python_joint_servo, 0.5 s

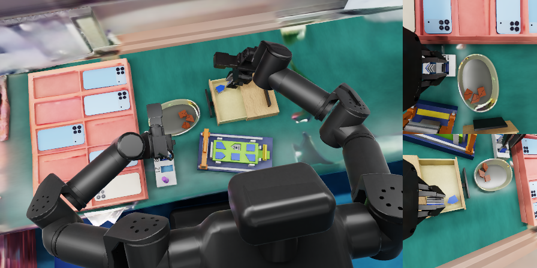R joints -57 -17 68 -61 -1 39 58, 539 -59 72, 4 34 -94, 99 -14 -1, 21. L joints -33 59 -62 -111 119 35 65, 334 221 61, 17 1 -99, 1 -100 0, 29. Camera 65 122 1175, 25 -4 -97, -14 -99 0
right.servo_j([-0.993, -0.289, 1.183, -1.070, -0.010, 0.689, 1.018])
right.gripper.move(0.021)
left.servo_j([-0.569, 1.032, -1.080, -1.944, 2.085, 0.616, 1.143])
left.gripper.move(0.029)

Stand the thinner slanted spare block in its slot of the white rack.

right.servo_j([-0.982, -0.324, 1.150, -1.120, -0.041, 0.681, 1.013])
right.gripper.move(0.009)
left.servo_j([-0.589, 1.031, -1.075, -1.932, 2.093, 0.661, 1.104])
